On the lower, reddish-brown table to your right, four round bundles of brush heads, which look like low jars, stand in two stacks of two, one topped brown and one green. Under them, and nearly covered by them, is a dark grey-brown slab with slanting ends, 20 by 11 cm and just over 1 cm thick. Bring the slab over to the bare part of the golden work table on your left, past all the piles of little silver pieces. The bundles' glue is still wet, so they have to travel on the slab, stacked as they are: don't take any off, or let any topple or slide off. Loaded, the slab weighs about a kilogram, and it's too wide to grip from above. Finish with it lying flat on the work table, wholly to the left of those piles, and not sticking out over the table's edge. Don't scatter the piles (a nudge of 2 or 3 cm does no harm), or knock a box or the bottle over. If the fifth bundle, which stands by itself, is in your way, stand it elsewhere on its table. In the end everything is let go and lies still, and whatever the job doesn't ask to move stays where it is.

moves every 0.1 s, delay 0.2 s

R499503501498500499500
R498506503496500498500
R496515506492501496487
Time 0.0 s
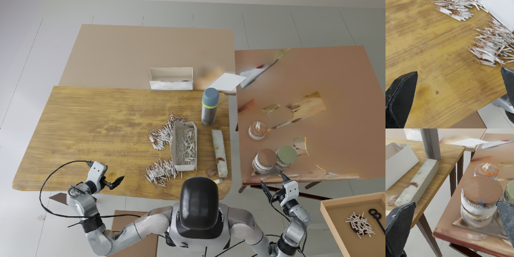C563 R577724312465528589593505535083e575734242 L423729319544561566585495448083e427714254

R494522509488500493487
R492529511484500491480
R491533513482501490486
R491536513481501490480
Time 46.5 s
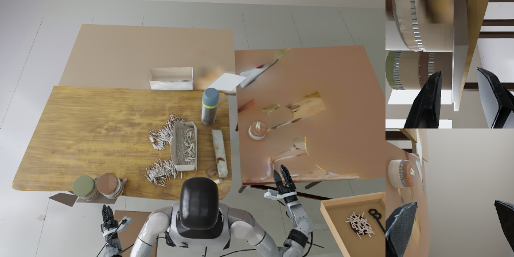C563 R588729323474492596500400492079e579725242 L408759292467498594499600501033e446724232

R498516498492499498500
R499517498492499498500
R499516498492500498500
R499517498492500498500
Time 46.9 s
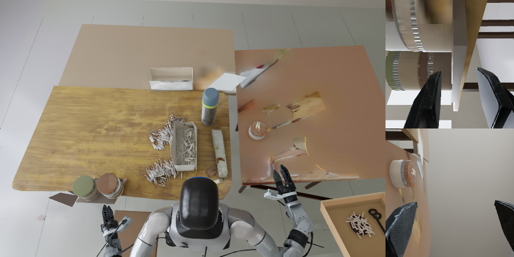C563 R587729323474493596500400493079e579725242 L408759292467499595499600501033e446724232

R498517498492500498500
R498517498492500498500
R498517498492500498500 L498499500498501500500
R498517498492499498500 L497499500497502499500
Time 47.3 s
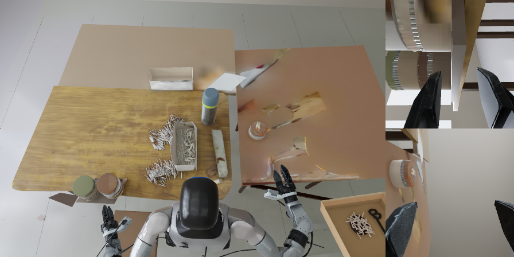C563 R587729323474493596500400493079e580725242 L408759291467499595499600500033e446723232

R498517497492499498500 L492498500493504498488
R498517498492500498500 L488497500490505497488
R498517498492500498500 L484496500486507496481
R498517498492500498500 L482495499484508495487
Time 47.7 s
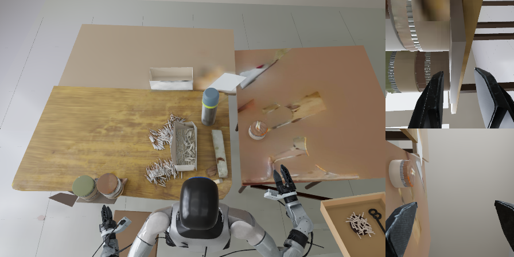C563 R588729323474493596500400493079e579725242 L407759291471506596500600494025e444721233

R498518498491499498500 L484495501486507496484
R498518498491499498500 L485495503489505497491
R499518498491500498500 L490496507494502498500
R499517498492500498500 L493497510497501499500
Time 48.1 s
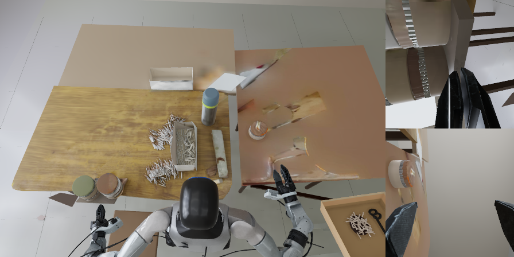C563 R587729323474493596500400492079e579725242 L402758293483526595503597474000e437713238

R498517498492500498500 L496497512
R498517497492499498500 L498497517
R498517497492499498500 L498497518
R498517498492500498500 L500497519
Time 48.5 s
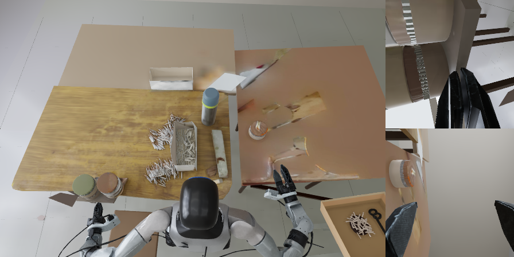C563 R587729323474493596500400493079e579725242 L400758295484532594504595469000e435711241

R498517498492500497500 L500497519
R498517498492500497500 L500497520
R498518498491499497500 L500497521
R498517498491499498500 L500497520
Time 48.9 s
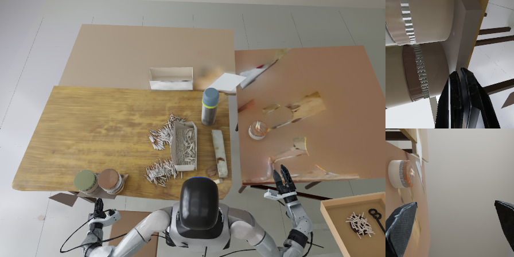C563 R587729323474492596500400492079e579725242 L400758300484532593504595468000e434711242

R499517498491500498500 L500496520
R499517498492500498500 L500496520
R499516498492500498500 L500496521
R498516498492500498500 L501496521
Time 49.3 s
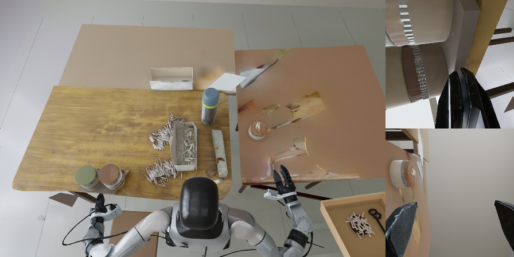C563 R587730323474493596500400493079e579725242 L400759305484532593504595468000e433711243

R498516498492500498500 L501496521
R498516498492500498500 L501495520
R499516497492500498500 L500495518
R499516497492500498500 L500495516
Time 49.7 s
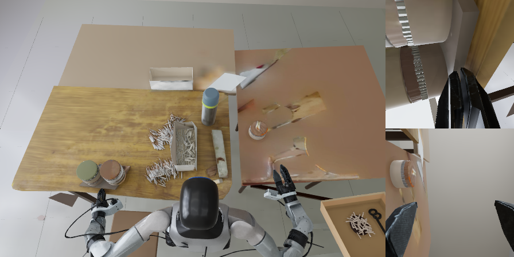C563 R587730324474493596500400493079e579725242 L401759310484533593504595468000e432712245

R499516497492500498500 L500494511
R499516498493500498500 L501493506
R499516498493500498500 L500490498
R498514498494499499500 L500486491503501501500
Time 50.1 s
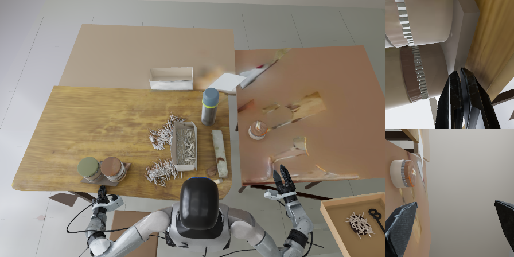C563 R587730323474494596500400494079e579724242 L401759313483533593504595468000e431712246

R499513498494499499500 L498479480504501501500
R499512498494499499500 L498474474504501501500
R499511499495500498500 L497471474504502501500
R498511499495500498500 L498471476504503502500
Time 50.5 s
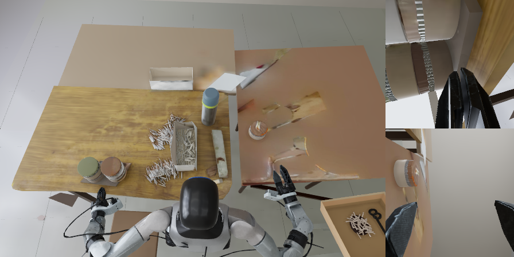C563 R587731323474495596500400495079e579725242 L402755309485532594504595469000e433709244

R499511499495500498500 L498477482504502502500
R499511499495499499500 L498482487504501501500
R499511499494499499500 L497489493
R499511499494500499500 L497494496
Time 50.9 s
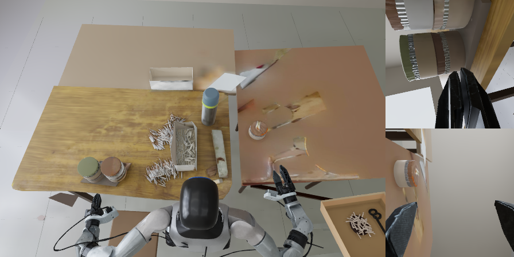C563 R587731323474495596499400495079e579725242 L401747301488529595503596471000e435705241

R498511499495500498500 L497496498
R498510499495500499500 L497497498
R499510499495499499500 L497497498
R498510499495499499500 L497497498
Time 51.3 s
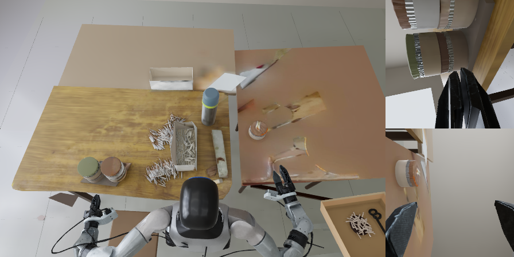C563 R587731323474496596499400496079e579724242 L401746300489528595503596472000e436705241

R499510499495499499500 L497497498
R499510499496500499500 L497497498
R499510499496500499500 L497498499
R499510499495500499500 L498499500
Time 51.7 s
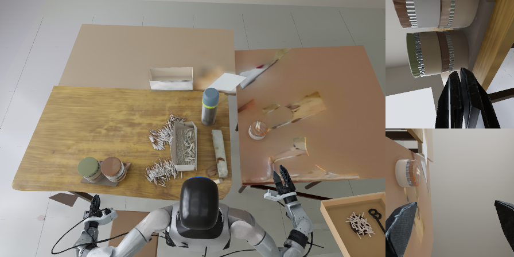C563 R587731323474496596499400496079e579724242 L401746300489527596503596473000e436705241

R498511499495499499500
R498511499495499499500
R498510499495499499500
R499511499495500498500
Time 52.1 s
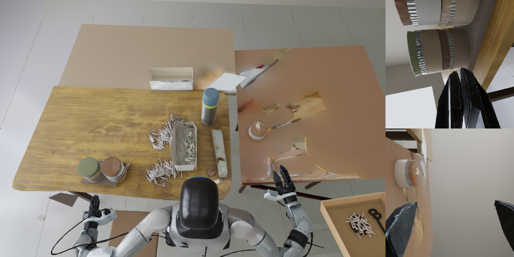C563 R587731323474496596500400495079e579724242 L401745300488527596503596473000e436705241

R499511499495500498500
R499511499495500498500 L500499500500500500540
R498511498495499498500 L500500500500500500540
R498510498495499499500 L500500500500500500540
R499509499496500499500 L500500499500500500540
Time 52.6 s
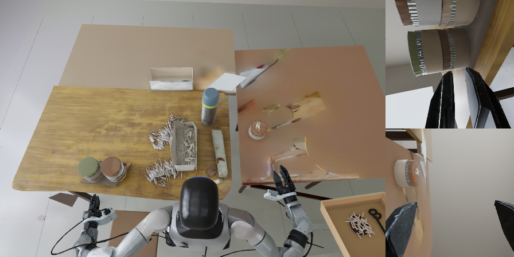C563 R587731323474496596499400496079e579725242 L401745300488527596503596473021e436705241

R499508499496500499500 L500500499500500500538
R499507499496500499500 L500500500500500500523
R499507499496500499500 L500500500500500500508
R499506499497500500500
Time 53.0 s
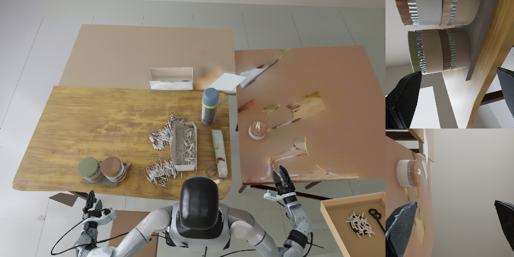C563 R587732323474497596499400497079e579724242 L401745300488527596502596473077e436705241

R499506500
R499506499
R499506499
R500506499
R500506499
R500506499497500500500
R500506500497500499500
R500506500497500499500
R500506499497500499500
R499506499497499500500
R499506499497499500500
R500506500497500499500
R499505500
